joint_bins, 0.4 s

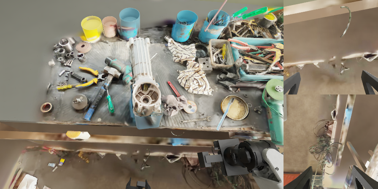R joints -101 -19 90 65 -1 -34 97, 713 -3 68, 5 0 -100, 98 21 5, 57. L joints -6 8 0 -98 -1 41 1, 595 279 -403, 77 6 -63, -3 -99 -13, 89. Torso joints -415. Base. Camera 622 272 686, 44 4 -90, 12 -99 1

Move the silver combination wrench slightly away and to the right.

124 138 138 110 114 136 128 163 128 128 128 128 128 128 128 252 128 128 128 128
